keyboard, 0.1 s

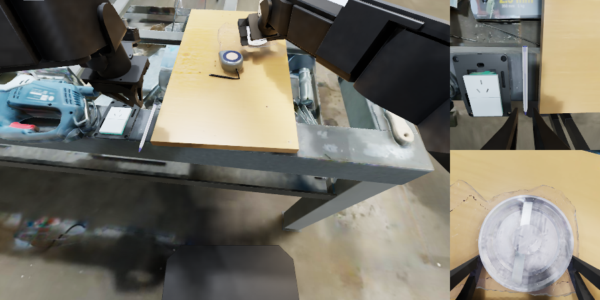R 103 372 620, -16 79 59, 97 0 26, 98. L -191 320 304, 1 100 5, 100 0 -9, 16. Base. Camera 389, 0 87 50, 100 0 0

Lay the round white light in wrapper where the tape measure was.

R> x7
